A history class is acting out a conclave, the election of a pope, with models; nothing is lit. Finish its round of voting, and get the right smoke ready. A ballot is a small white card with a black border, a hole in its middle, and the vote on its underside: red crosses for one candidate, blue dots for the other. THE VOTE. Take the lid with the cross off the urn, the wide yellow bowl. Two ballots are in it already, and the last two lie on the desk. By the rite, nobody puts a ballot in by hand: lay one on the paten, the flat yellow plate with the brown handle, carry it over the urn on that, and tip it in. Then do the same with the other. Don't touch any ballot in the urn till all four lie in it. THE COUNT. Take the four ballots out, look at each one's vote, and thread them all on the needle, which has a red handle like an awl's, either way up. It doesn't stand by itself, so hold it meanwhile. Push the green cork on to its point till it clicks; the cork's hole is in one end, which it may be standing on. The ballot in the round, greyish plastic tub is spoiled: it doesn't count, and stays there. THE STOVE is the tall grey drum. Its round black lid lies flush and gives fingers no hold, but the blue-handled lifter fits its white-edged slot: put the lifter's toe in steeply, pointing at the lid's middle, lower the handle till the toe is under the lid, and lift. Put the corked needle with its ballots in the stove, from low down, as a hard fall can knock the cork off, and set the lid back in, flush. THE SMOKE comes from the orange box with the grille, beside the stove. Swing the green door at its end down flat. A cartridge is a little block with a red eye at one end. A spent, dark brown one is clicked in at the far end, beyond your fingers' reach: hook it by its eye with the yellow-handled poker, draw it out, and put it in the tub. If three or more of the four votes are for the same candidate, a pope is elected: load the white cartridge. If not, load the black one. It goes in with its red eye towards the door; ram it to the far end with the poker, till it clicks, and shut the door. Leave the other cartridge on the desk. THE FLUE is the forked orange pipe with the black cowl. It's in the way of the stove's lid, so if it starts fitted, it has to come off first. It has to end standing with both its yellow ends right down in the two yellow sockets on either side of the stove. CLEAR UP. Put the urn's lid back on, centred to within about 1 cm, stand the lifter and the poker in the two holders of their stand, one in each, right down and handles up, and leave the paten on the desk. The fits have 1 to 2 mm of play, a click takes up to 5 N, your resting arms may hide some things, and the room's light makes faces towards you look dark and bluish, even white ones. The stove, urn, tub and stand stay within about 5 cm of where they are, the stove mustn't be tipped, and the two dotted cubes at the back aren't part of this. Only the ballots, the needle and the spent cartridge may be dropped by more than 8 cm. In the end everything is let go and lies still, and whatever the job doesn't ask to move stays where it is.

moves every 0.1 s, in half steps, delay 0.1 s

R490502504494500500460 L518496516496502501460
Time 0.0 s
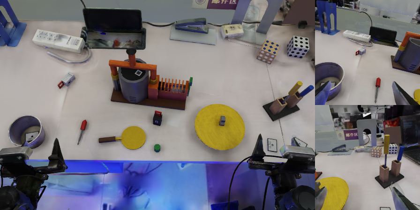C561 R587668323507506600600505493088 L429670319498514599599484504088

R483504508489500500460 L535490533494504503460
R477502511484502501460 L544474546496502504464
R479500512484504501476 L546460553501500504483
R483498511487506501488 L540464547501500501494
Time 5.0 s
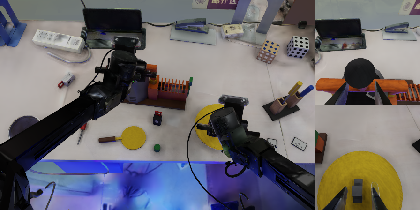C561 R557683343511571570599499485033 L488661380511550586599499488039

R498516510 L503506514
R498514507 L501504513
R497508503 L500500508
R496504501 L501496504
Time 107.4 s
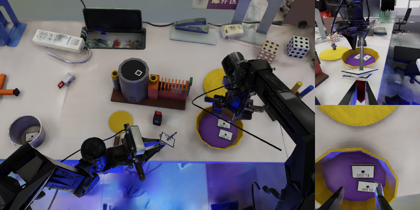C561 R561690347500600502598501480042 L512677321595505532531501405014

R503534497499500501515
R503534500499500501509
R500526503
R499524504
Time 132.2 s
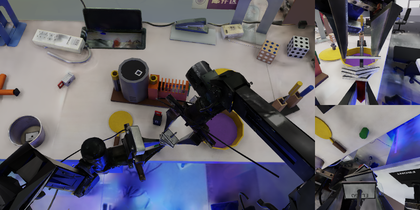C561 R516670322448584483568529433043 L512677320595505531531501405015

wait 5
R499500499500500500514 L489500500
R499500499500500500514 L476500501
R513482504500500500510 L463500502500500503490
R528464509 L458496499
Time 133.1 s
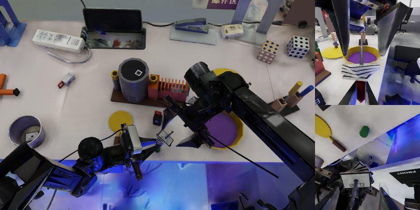C561 R515670322448583482569529433056 L508678322594506533533501406015

R532460511 L450500503501502504490
R528466506500502494500 L446504507500504506490
R511490503502506487500 L446504513500504506490
R501514504505510482500 L446506513500506506490
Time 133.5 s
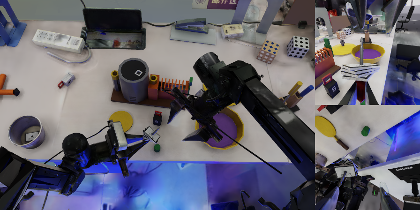C561 R519663324449584484568528432056 L498677324594508534534502406015

R491536505506516472500 L447504515500506503490
R486544508509520466500 L449502516
R483550511511522462500 L450500517500504503490
R484552512511524462500 L452502519
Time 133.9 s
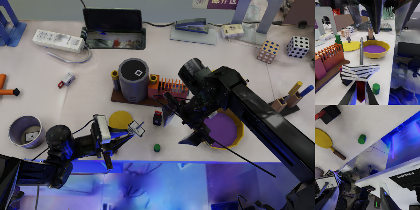C561 R515670323464593491566518427056 L487677329594509533533503406015

R486550514512526463500 L451504522
R486546514513526465500 L451502522
R484544512515526464500 L451504522497506497490
R486546514513526462500 L451504522497506497490
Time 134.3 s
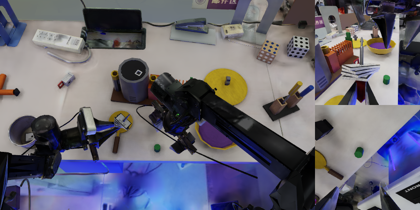C561 R511680324484599499559509420056 L478677335594509534534503406015

R487544512513524462500 L453502520499506496490
R494540511511522465500 L460500516
R501526510510518473500 L473502509
R504520510509516478500 L481502507
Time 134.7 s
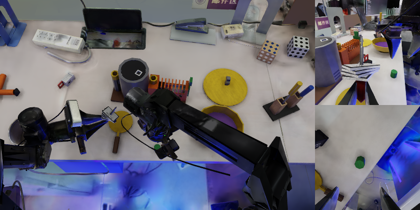C561 R507688324503600505551502414056 L469677340594507533533503406015

R501516510509514478500 L484502504
R501518507507510479500 L486502503497502497490
R504514507507508482500 L489502503
R508508509506508486500 L492500500
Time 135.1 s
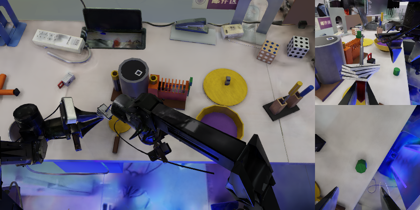C561 R505692325513599507546501411056 L466678341594507534534502406015

R508506509506508486500 L492500500
R506508506506508486500 L492500500500504497490
R506510506507506485500 L490502501
R507506507506504486500 L493498501
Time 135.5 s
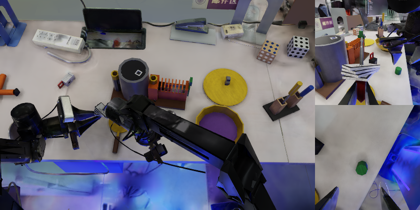C561 R504694325519598508542499409056 L465678343594506534534503406015

R510500507506504489500
R513496507504502493500 L500500494
R513496507506500494500 L502502493496504499490
R510496507504500496500 L502502493496504499490
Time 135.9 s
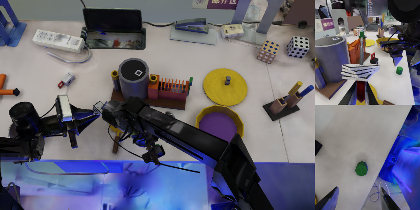C561 R504695325521597508541499409056 L464677343594506533533503406015

R510494507504500496500 L501502496
R508494506
R507496504
R503496503
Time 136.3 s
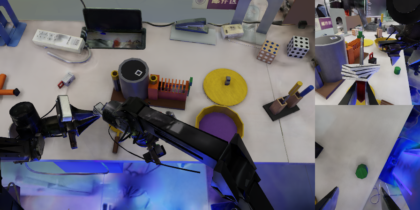C561 R505695326523597510541500409056 L464677342595506532532502405015

R501496501
hold
hold
hold
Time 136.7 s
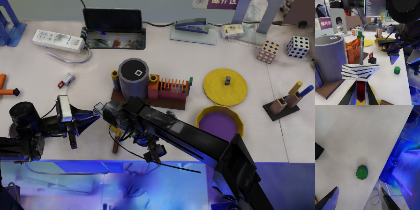C561 R505694326523597510541500409056 L464677342595506532532502405015

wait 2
R503506500500508500494
R504512501500516500494
R507518502500522500487
R507526499499524499487
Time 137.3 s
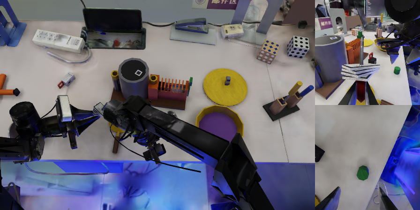C561 R506695326523597510534501406047 L464677342595506532532502405015

R506530497497526500491
R504532496497526500500
R504532499496524501500
R503532497496518501500
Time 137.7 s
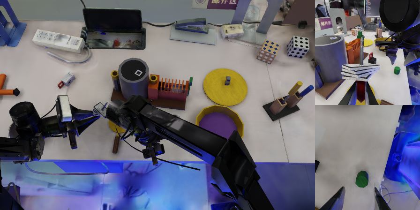C561 R507698326525597506520501402039 L464677342595506532532502405015

R501528496497514500500
R501526496497508500500
R501526496
R501526496
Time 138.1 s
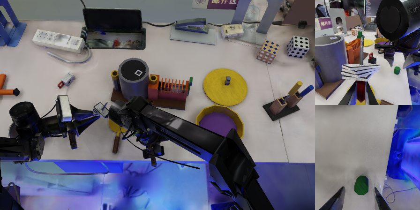C561 R508702327525597505514501401039 L464677342595506532532502405015

R500526497
R499524496
R499518496
R499514496
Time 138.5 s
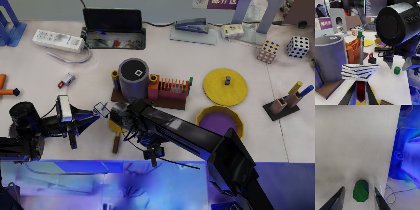C561 R508704327525597505514501401039 L464677342595506532532502405015

R499510496
R500510494
R500510494
R500510494
R499508496
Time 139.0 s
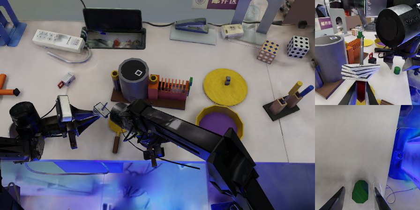C561 R508705326525597504514501401039 L464677342595506532532502405015

R500506497
hold
hold
hold
